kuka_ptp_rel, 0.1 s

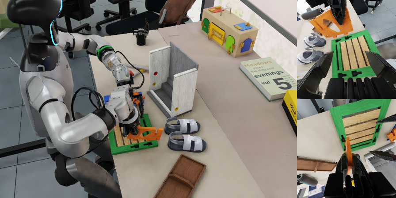R joints -53 -83 47 -23 -19 -35 66, 244 -159 87, 23 12 -97, 18 97 16, 8. L joints -61 41 -68 -14 -36 25 -27, 240 -69 62, 4 -81 -59, -96 13 -24, 79. Camera 159 -756 767, 16 73 -67, 98 -21 0

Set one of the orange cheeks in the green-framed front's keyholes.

R: PTP_REL {A1 0.66, A2 0.66, A3 0.51, A4 -1.40, A5 -3.71, A6 -0.62, A7 -0.41}
R: GRIP(0.0)
L: PTP_REL {A1 2.62, A2 -1.06, A3 0.31, A4 1.90, A5 -0.55, A6 -1.95, A7 1.01}
L: GRIP(79.8)
